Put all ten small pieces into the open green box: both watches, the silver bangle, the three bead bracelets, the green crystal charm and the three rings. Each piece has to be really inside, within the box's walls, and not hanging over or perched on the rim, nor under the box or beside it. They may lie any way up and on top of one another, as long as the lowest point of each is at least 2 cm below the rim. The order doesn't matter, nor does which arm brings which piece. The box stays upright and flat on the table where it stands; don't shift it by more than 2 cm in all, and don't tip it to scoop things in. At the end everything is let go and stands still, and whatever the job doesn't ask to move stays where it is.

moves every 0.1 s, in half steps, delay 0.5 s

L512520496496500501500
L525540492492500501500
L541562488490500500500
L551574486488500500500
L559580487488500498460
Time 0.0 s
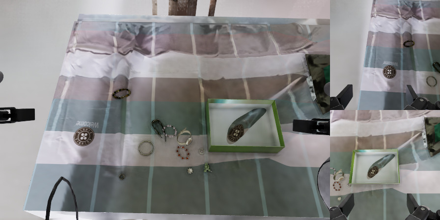C561 R592646318500589546600501497088e572599169 L408643324502587549600497502088e425599173

L563580490488500498460
L566578492487500496460
L566578494487498496465
L566580494489498496475
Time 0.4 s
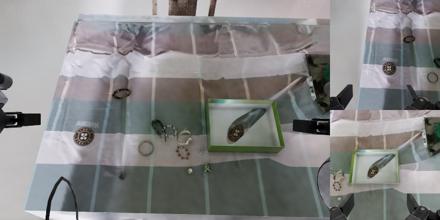C561 R592646318500589546600501497088e572599169 L410649322501589545600499501088e425599173

L566580494490498498486
L566582492488498498500
L566580492488498498500
L566580492488498498500
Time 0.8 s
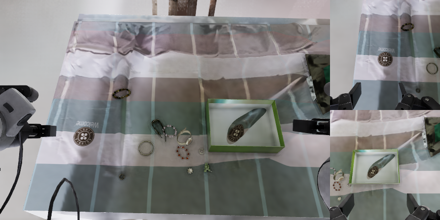C561 R592646318500589546600501497088e572599169 L417661319501593538600499500060e425598174

L566582492487498496500
L566582492487498496500
L566584492487498496500
L566584492486498498500
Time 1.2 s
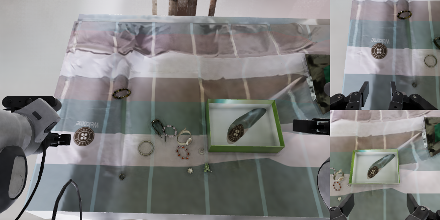C561 R592646318500589546600501497088e572599169 L425673317500595531600500500040e423594177

L565584490486498498500
L567584490486500498500
L567586490486500498500
L567586490486498498500
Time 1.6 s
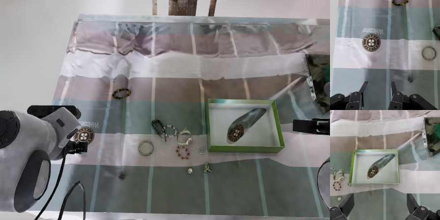C561 R592646318500589546600501497088e572599169 L433685314500597524600500499040e422588184

L567588490486498498500
L567588490484498498500
L570588491483498496500
L568588496483498496500
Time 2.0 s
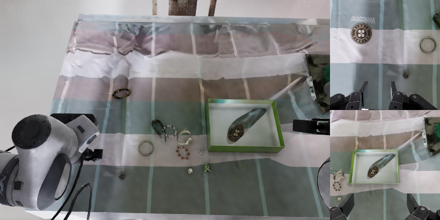C561 R592646318500589546600501497088e572599169 L440697312500599517600500498040e422581195

L566586498483498496500
L555566502488496498500
L549560503490496498500
L541552506493496497500
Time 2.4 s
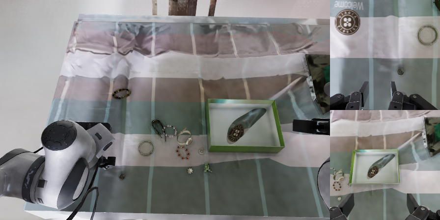C561 R592646318500589546600501497088e572599169 L447710309499599510600501497040e424575211

L533548507
L527542506
L521532507498498500500
L516526510
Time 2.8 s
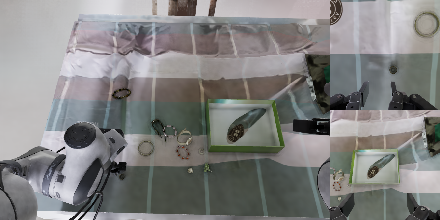C561 R592646318500589546600501497088e572599169 L453721307499600503600501497040e428571229

L512520512
L510520515
L510520513
L510520513
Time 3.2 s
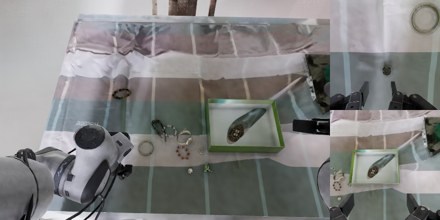C561 R592646318500589546600501497088e572599169 L457728306500600500600500497040e430572240

L510518511
L510512511
L508506511
L508502513
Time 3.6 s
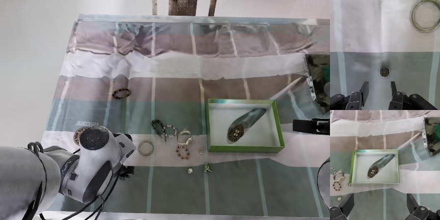C561 R592646318500589546600501497088e572599169 L458731306499600499600500497040e431572245

L508500513
L508498513
L506498511
L505500509
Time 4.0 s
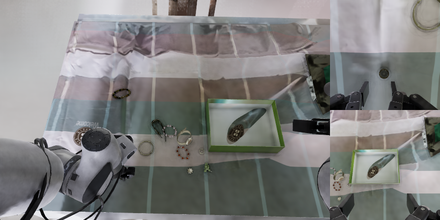C561 R592646318500589546600501497088e572599169 L458734306499600498600501497040e432573249

L503500506
hold
hold
hold
